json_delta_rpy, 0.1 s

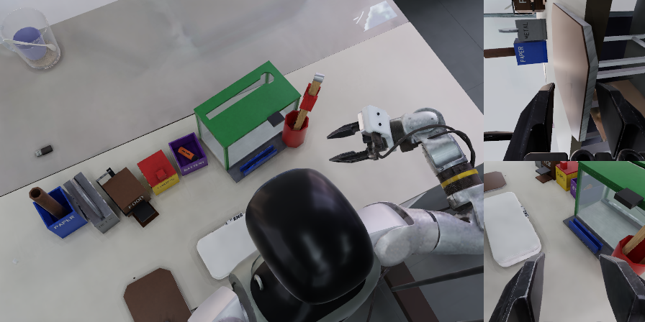R 182 -211 150, 40 79 -48, 89 -45 0, 41. L 56 219 4, 97 10 -22, -22 -2 -98, 31. Camera -51 124 968, 34 -19 -92, -49 -87 0

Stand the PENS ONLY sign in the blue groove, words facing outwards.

{"left": {"grip": 0.32}}
